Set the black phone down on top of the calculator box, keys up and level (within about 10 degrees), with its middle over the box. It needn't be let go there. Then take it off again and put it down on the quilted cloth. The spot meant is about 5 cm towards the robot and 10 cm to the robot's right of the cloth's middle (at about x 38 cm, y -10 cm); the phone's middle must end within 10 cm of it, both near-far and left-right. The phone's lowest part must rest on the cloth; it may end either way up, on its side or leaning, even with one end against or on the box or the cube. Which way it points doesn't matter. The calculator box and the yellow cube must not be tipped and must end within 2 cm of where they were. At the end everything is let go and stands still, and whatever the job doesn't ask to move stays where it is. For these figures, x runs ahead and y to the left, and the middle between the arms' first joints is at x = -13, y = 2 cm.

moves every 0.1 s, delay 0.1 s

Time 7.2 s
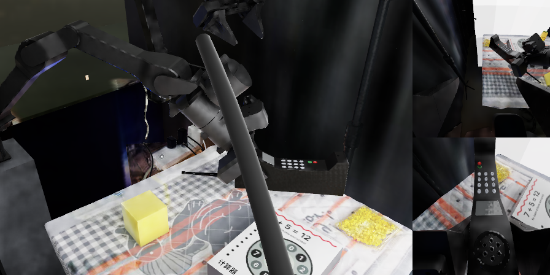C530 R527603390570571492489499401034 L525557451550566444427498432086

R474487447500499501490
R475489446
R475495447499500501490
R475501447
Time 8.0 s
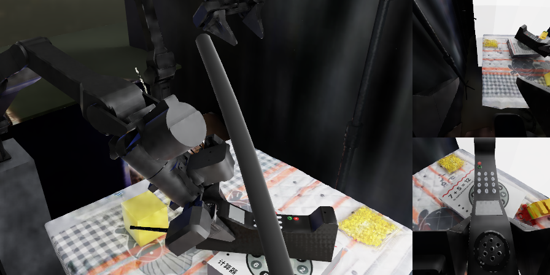C530 R510603351569572492489499401034 L525557451550566444427498432086

R498512495
R499510497
R500505500
R499503500
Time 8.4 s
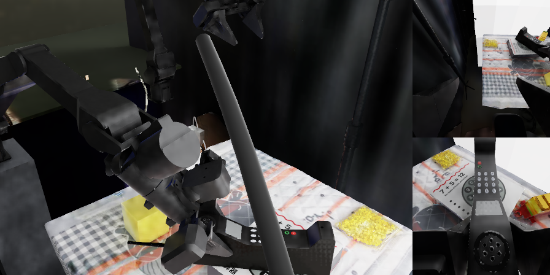C530 R509606349570571492489499401034 L525557451550566444427498432086

R499502500
R499502499
R500502500
R499502500
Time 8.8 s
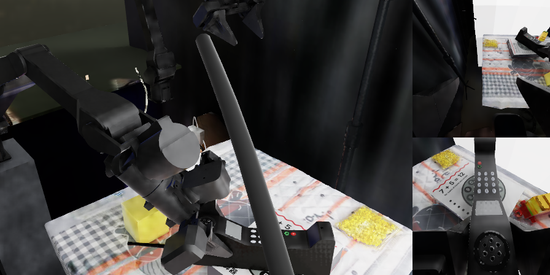C530 R509607349570571492489499401034 L525557451550566444427498432086

R499502500
R499503500
R500502500
R499502500
R499502499
R499503500
hold
R497496500
R494490501501501500490
R481484502500504500490
R471481503500506500490
